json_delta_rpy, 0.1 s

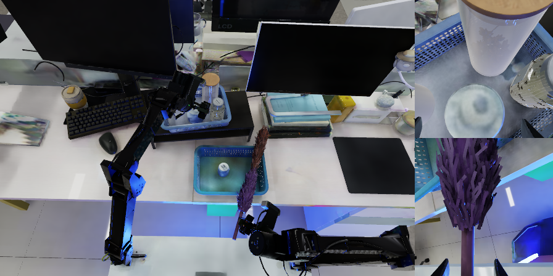R 103 -108 93, 55 43 -72, -24 -74 -63, 38. L 500 81 224, 56 -27 -78, -44 -90 0, 83. Camera -88 29 953, 52 0 -85, 2 -100 2

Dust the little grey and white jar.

{"right": {"position": {"x": 4.0, "y": 2.8, "z": -6.0}, "rotation": {"roll": -0.2, "pitch": 0.0, "yaw": -0.1}}, "left": {"position": {"x": -12.3, "y": -1.1, "z": 7.1}, "rotation": {"roll": -0.3, "pitch": 0.1, "yaw": -2.1}}}
